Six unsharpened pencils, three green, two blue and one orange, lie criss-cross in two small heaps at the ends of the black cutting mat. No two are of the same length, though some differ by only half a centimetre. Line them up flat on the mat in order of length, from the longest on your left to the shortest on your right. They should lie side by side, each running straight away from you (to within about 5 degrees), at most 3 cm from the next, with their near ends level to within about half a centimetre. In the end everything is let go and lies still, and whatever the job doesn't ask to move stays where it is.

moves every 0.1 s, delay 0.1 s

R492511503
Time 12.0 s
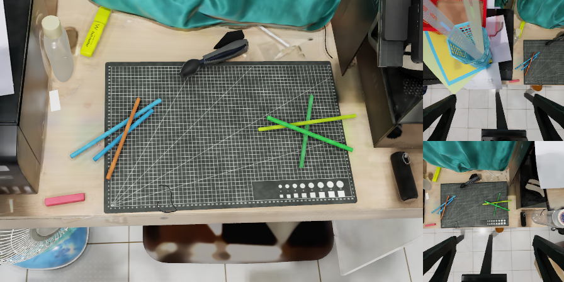C565 R561602328499588548600499504090 L428602318495589546600501508090

R484522507499501500500
R469541513497503501491
R460550519497507501491
R455556524498511501486
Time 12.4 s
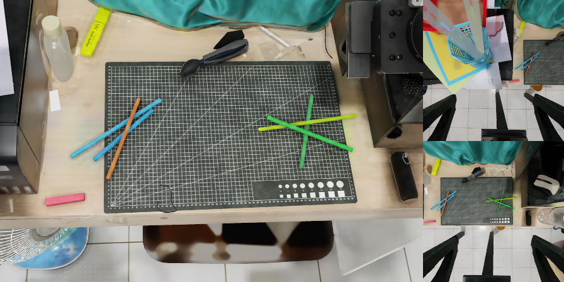C565 R552615329497591542600500508081 L428602318495589546600501508090

R454558529498514501491
R455561533498516501486
R454562534498517501490
R452561534499517501486
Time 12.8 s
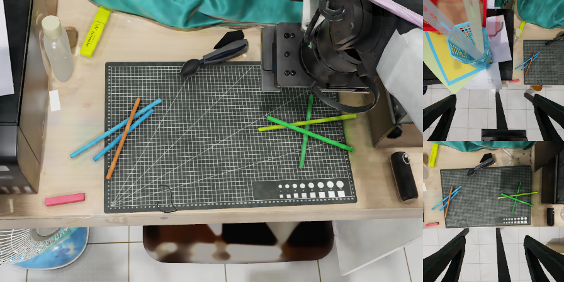C565 R535637335500594534600499501064 L428602318495589546600501508090

R450560533499516501490
R449561533499516501486
R449561532499515501490
R447558534499515502486
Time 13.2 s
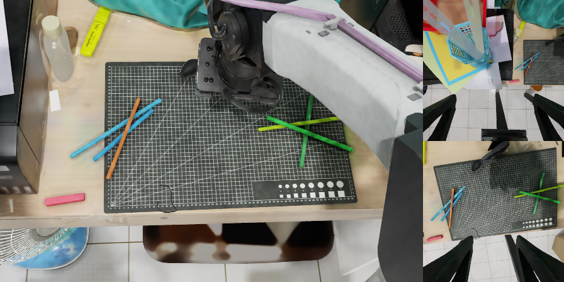C565 R516663343505597525599497490044 L428602318495589546600501508090

R445555536500515503490
R445556534500514503493
R446559530498514502500
R451562525497512501500
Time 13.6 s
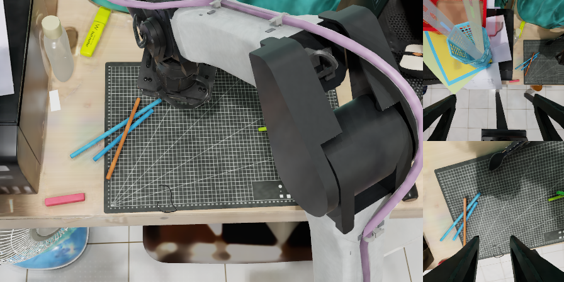C565 R500681352505597522598499481035 L428602318495589546600501508090

R454564522497510500500
R469556513498508500500
R481547506498506499500
R493532500499504499500
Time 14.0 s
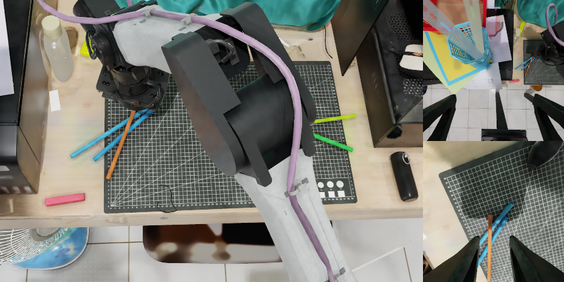C565 R487700357506598519597499475035 L428602318495589546600501508090

R498522501500503499500
R499516500
R499514500
R501514498
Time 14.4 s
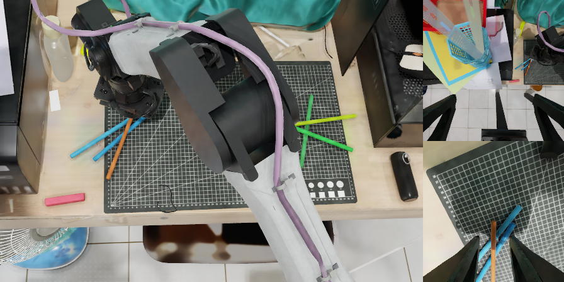C565 R486705358505598520596500474035 L428602318495589546600501508090

R501512497
R501509497
R501507497
R501507497
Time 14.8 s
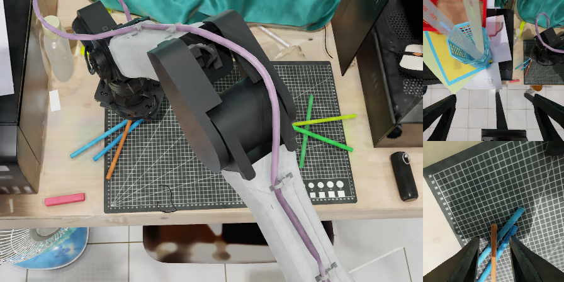C565 R486706358505598520596500473035 L428602318495589546600501508090

R502507496
R502507496498501498500
R502506496
R501503498
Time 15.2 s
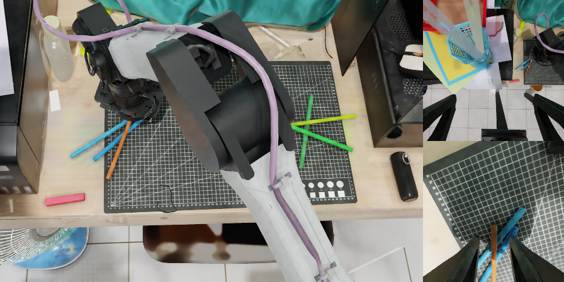C565 R486708358506598520596500473035 L428602318495589546600501508090

hold
R501499499
R502499499
R502500499
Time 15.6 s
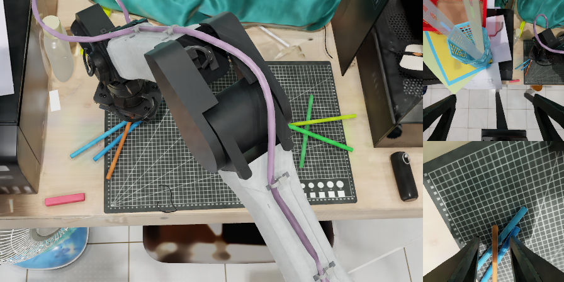C565 R486708358506598519596499473035 L428602318495589546600501508090

hold
hold
hold
R500500500500500500466
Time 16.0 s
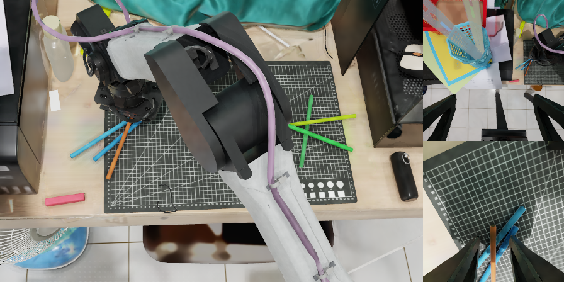C565 R486708358507598519596499473025 L428602318495589546600501508090

R500500500500500500466
R500500500500500500486
hold
hold
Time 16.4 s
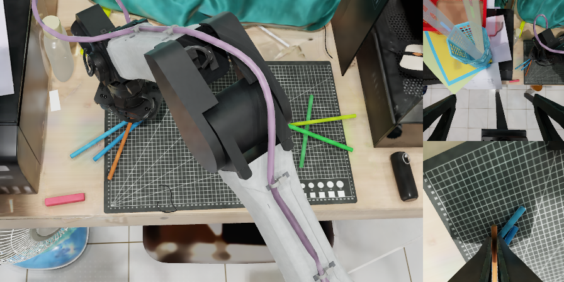C565 R486708358507598519596499473005 L428602318495589546600501508090

hold
R500494500
R500488500
R505477500
R508465502501499500496
R528462505500493501496
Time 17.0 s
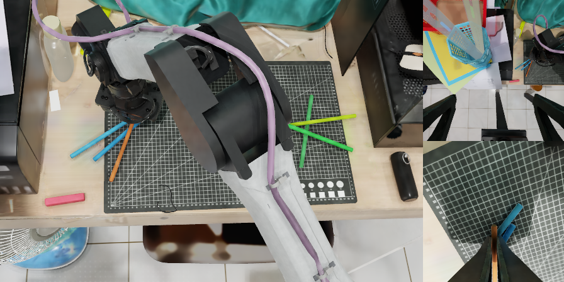C565 R488707356508598517596496473005 L428602318495589546600501508090

R546461507499488502496
R563472510498483503496
R569484513498480504496
R562497511498477505496
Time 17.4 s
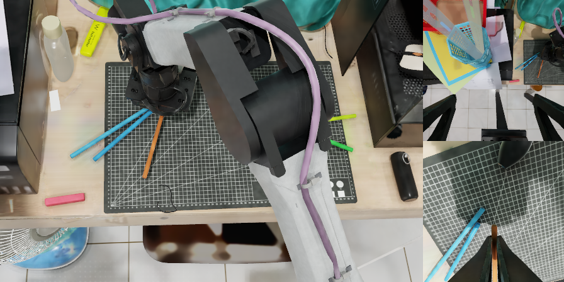C565 R507701357508599513598494481005 L428602318495589546600501508090

R553503509498475505496
R534506509500478506496
R519508509502481506496
R504510507503486505496
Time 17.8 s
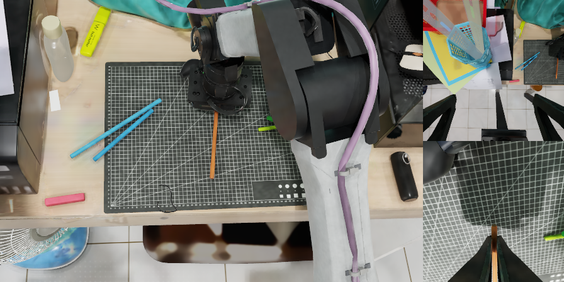C565 R524705359506599510600495497005 L428602318495589546600501508090

R497514503502490504496
R497516500501494503496
R498517497500496503496
R498512496499497503496
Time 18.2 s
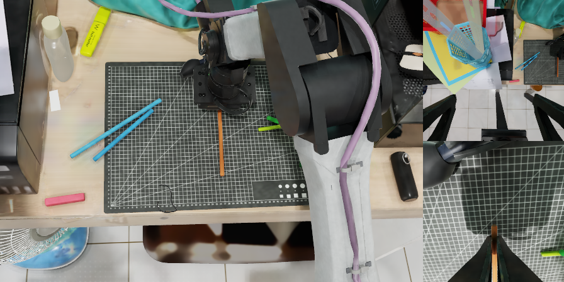C565 R524708361504599512600496503005 L428602318495589546600501508090

R498509497500498503496
R498506497499498503496
R498505497499498503496
R499505496499498503496
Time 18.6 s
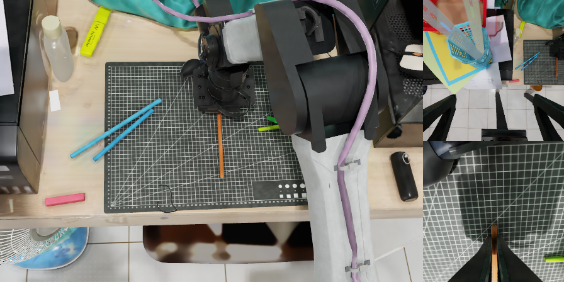C565 R524709361503599512600496504005 L428602318495589546600501508090

R499504496499498503496
R499504497499499503496
R498503496
R499503497
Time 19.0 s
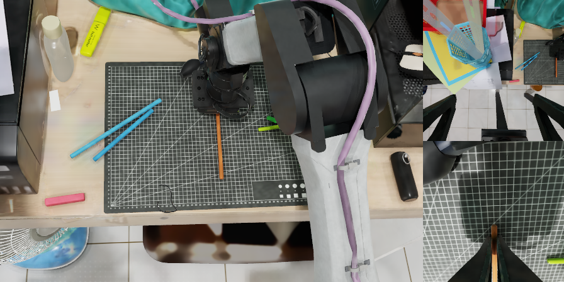C565 R523710360501599512600498505005 L428602318495589546600501508090

R500502498
hold
hold
hold
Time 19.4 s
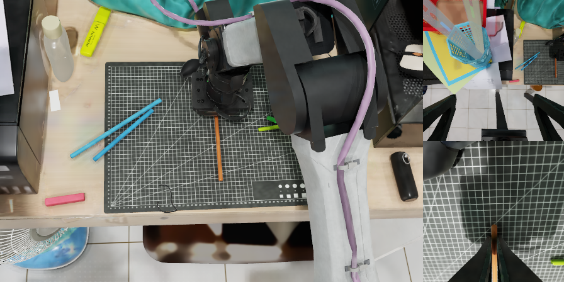C565 R523710360500599511600499506005 L428602318495589546600501508090

hold
R501500500500500500514
R501500500500500500511
R501500500500500500509
hold
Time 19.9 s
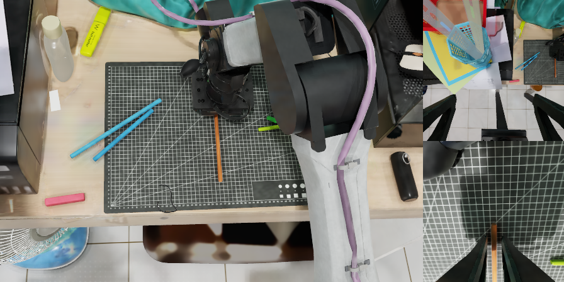C565 R523710360500599511600499506016 L428602318495589546600501508090

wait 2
R500494500
R500489500
R500479500
R499470501
R491464499502490500500
R482460499503480501500
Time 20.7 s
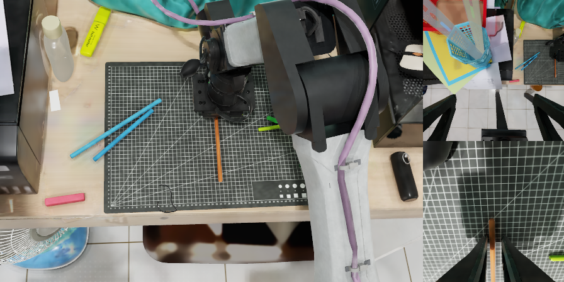C565 R524708358501600509600498507016 L428602318495589546600501508090

R473464497504469502500
R467471493503461502500
R463478489502455502500
R463480489502453502500
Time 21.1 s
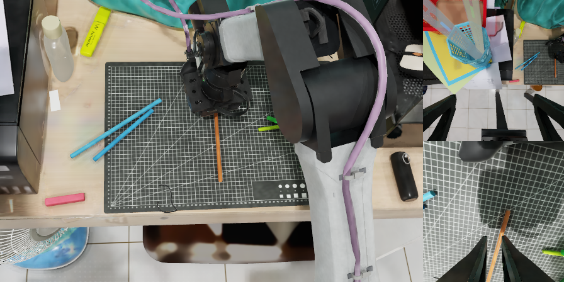C565 R517703356497599510593499538016 L428602318495589546600501508090

R463480490502452503505
R463480491503452503505
R462480491503452504505
R461480492503452504500
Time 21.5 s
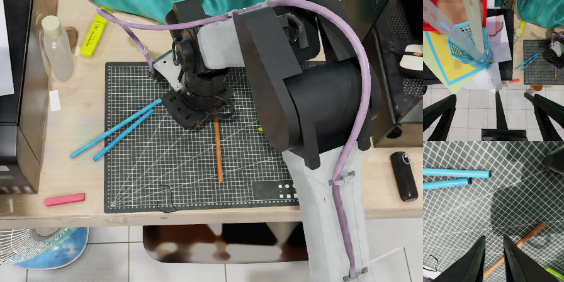C565 R507703350492600505562502578022 L428602318495589546600501508090

R461480493503451505500
R460482494503451505500
R461486491502451504500
R462490488501451503500
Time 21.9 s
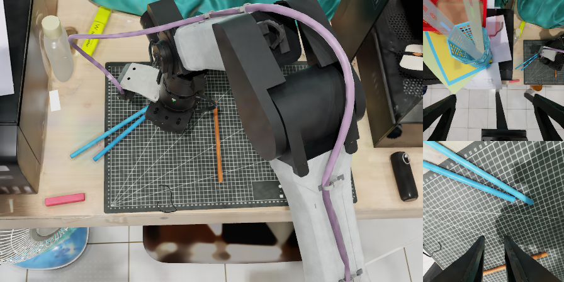C565 R498700348487599503526501597022 L428602318495589546600501508090

R464496484500451503500
R466500481498452502500
R468502479498452501500
R467501480498452501500
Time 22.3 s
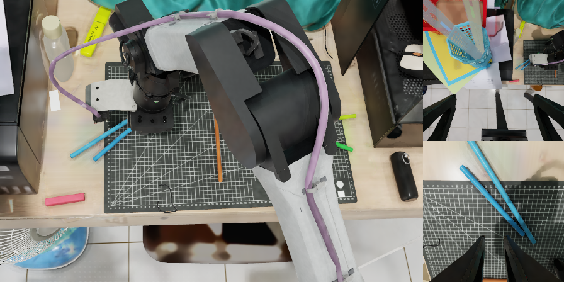C565 R488701345485599498479499598022 L428602318495589546600501508090

R467502480498451502500
R469503479498451502500
R475508481497461501500
R481512481497470500500
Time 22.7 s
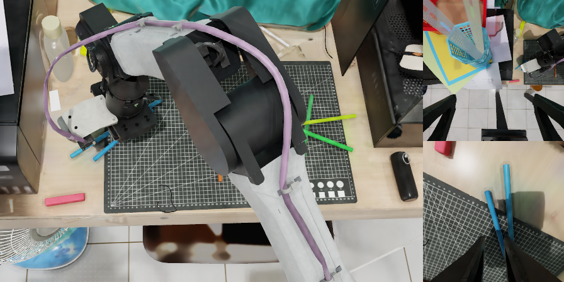C565 R478704341487599492436498577022 L428602318495589546600501508090

R488511486497482500500
R493508489497490500500
R495501493497495500500
R494497496498497501500
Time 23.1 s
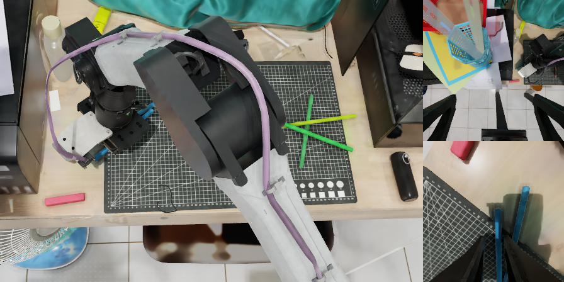C565 R478708339489599489428499570022 L428602318495589546600501508090

R494495496498498501500
R495496495
R495496495
R495496495
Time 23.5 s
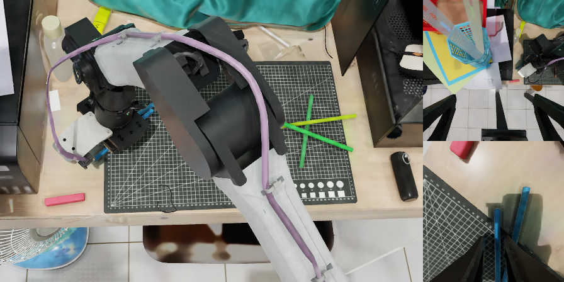C565 R477708339488599489428499569022 L428602318495589546600501508090

R496496495
R497498495
R499499495
R500500498
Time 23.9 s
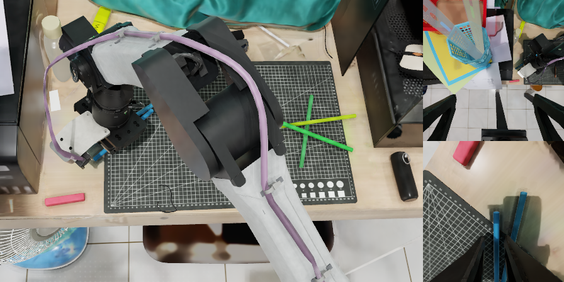C565 R476707338488598487427500568022 L428602318495589546600501508090

hold
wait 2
R499502501
R499504501
R499505501
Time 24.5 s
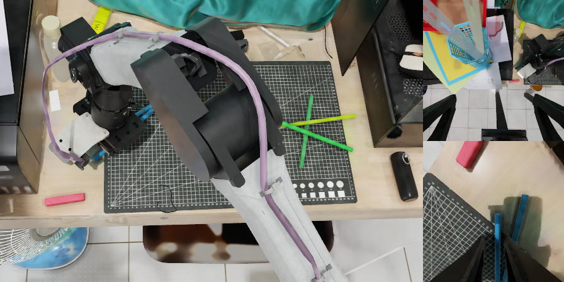C565 R476707338488598487427501568022 L428602318495589546600501508090

R499506501
R499506501
R498506502
R498506503
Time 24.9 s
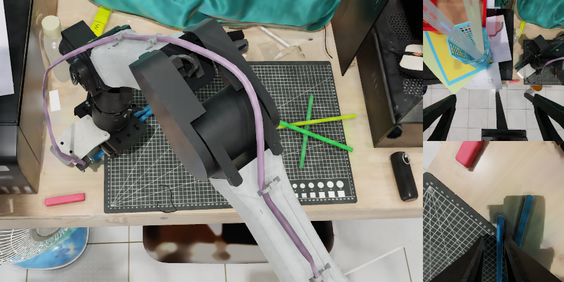C565 R477709337489598486427502568022 L428602318495589546600501508090

R497506503
R497504504
R497502504
R496501504
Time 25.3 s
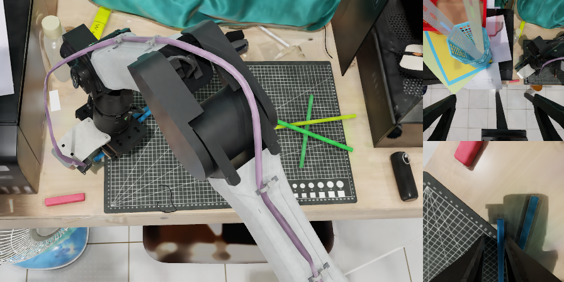C565 R477710337489598486427502568022 L428602318495589546600501508090

R497500504
R497500504
R497500503
R498500502
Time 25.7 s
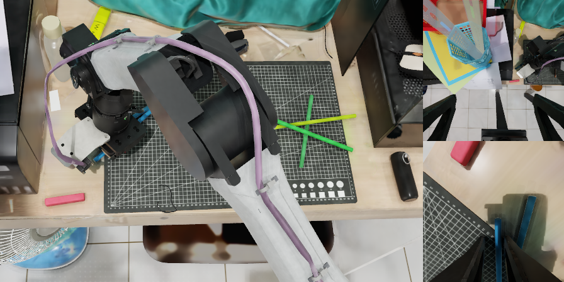C565 R476710338488598487427501568022 L428602318495589546600501508090

hold
hold
hold
hold
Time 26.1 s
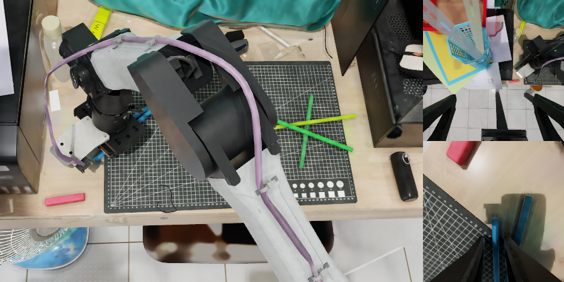C565 R476710338488598487427500568022 L428602318495589546600501508090

R500500500500500499478
R501500500500500499478
R501500500500500499492
R502501499500500499495
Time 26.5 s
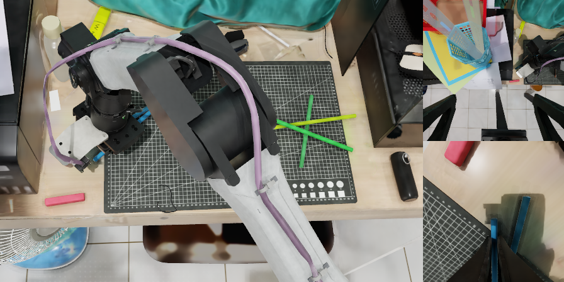C565 R475710338488598488427499568006 L428602318495589546600501508090

R502501499500500499495
R502501499500500499495
R502495499
R502489499
R510477501
R518466504
R526463508500513500495
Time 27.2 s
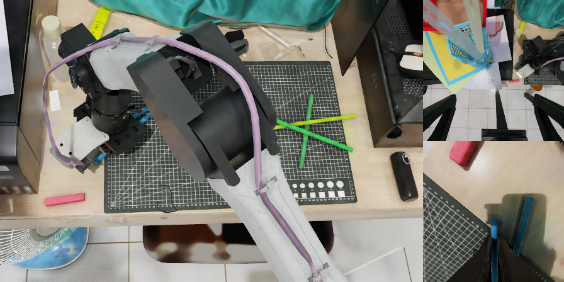C565 R477710337490598485427502568006 L428602318495589546600501508090

R531462514502525501495
R534468518503536502495
R533476519504542502495
R528481520504545502495
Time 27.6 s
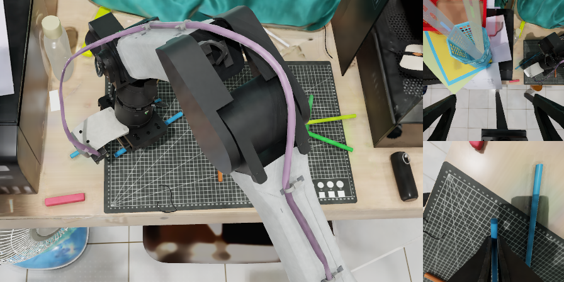C565 R489703338488598487447505585006 L428602318495589546600501508090

R526482522505546502495
R526482524506547502495
R528482525507547502495
R528483525507547502495
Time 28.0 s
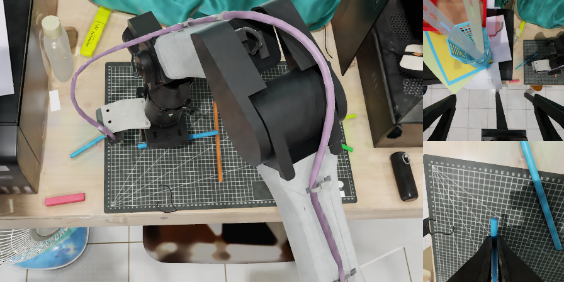C565 R498703340486599492488506599006 L428602318495589546600501508090

R528483526507548502495
R529484525507548502495
R530485525508548502495
R531485525508548501495
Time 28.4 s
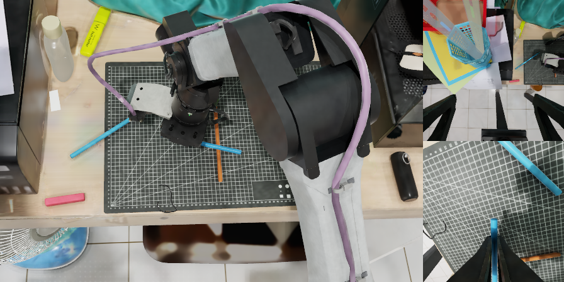C565 R509703343487599500538505592006 L428602318495589546600501508090

R531486526508548501495
R531486527508548501495
R532487526508548501495
R533487525508548501495
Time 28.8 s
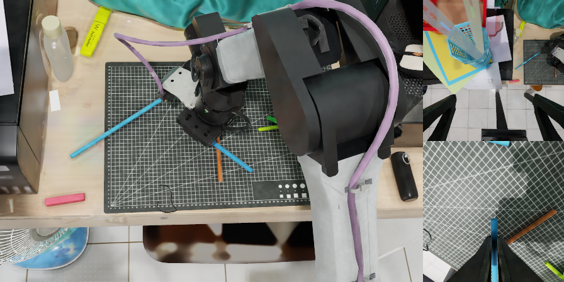C565 R519704346491599506575502566006 L428602318495589546600501508090

R534488525508548500495
R534489525508548500495
R534490524508548500495
R532497522507540500495
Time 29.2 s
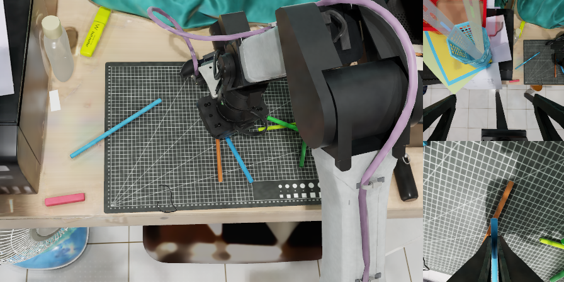C565 R527704349496599510594501533006 L428602318495589546600501508090

R530504519506531500495
R521509515506520500495
R513514511505512499495
R506512509504507499495
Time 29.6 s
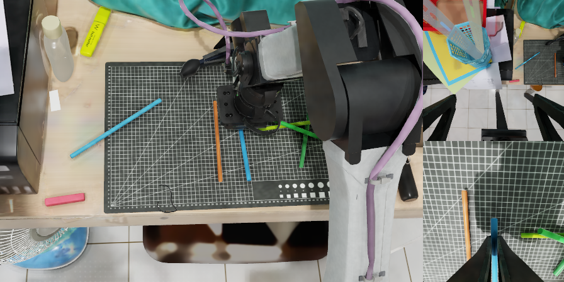C565 R534708352499599512600500509006 L428602318495589546600501508090

R505509509505504499495
R504504510505503500495
R504502511505502500495
R504500509504502500495
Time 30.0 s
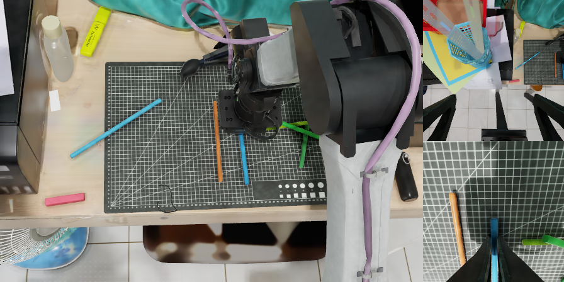C565 R534710352499599513600500508006 L428602318495589546600501508090

R504500508504502499495
R504499508504502499495
R504499508504502499495
R504499508504502499495
R505499507504502499495
R504499506503502500495
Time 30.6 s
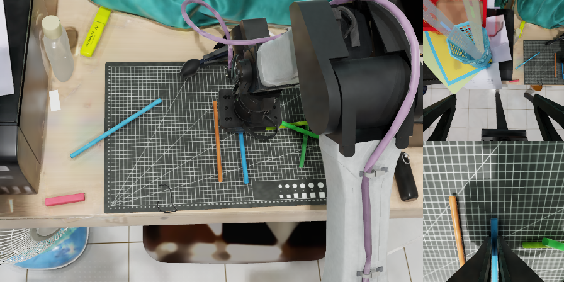C565 R534710354499599515600500507006 L428602318495589546600501508090

R503499504
hold
R502500499
R502500499
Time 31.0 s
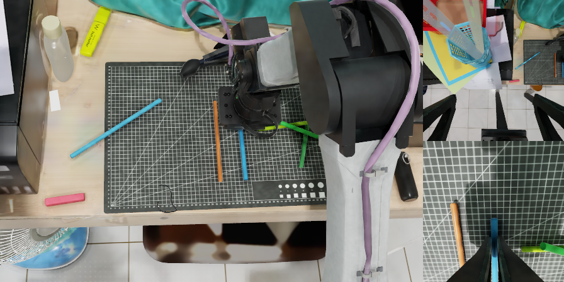C565 R534710355499599516600500506006 L428602318495589546600501508090

R501500498
hold
hold
hold
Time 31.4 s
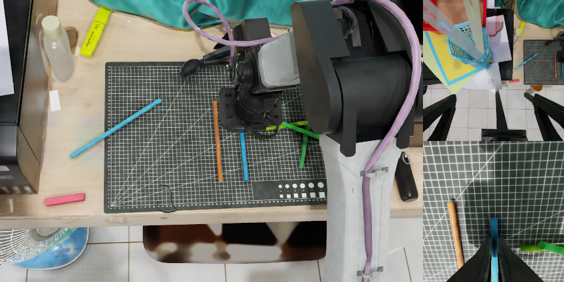C565 R534710354499599516600500506006 L428602318495589546600501508090

hold
hold
R500499500500500500514
R500499500500500500510
R500499501500500500508
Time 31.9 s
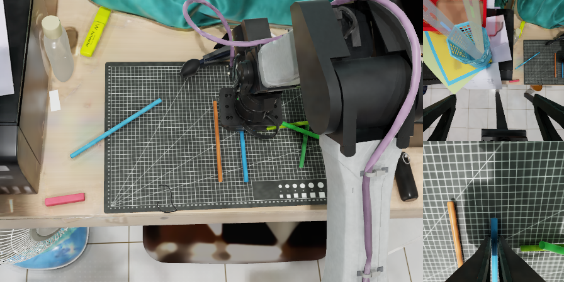C565 R534710354499599516600500506017 L428602318495589546600501508090

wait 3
R500493501
R500488501
R500478502
R499469503
